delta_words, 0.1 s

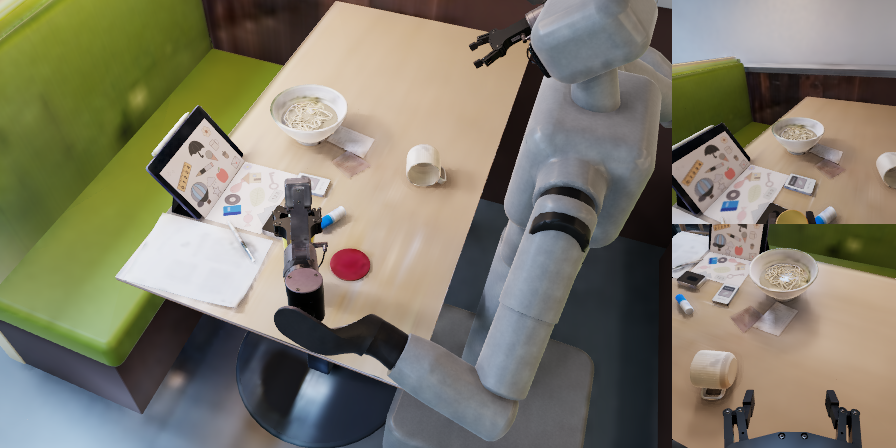R 350 831 1293, -82 57 0, 1 2 100, 71. L -75 840 776, -10 23 97, 100 0 10, 30. Camera 1090, 0 75 66, 100 0 0

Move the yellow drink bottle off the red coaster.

L left 46 down 6 near 25 ccw 1 close 30
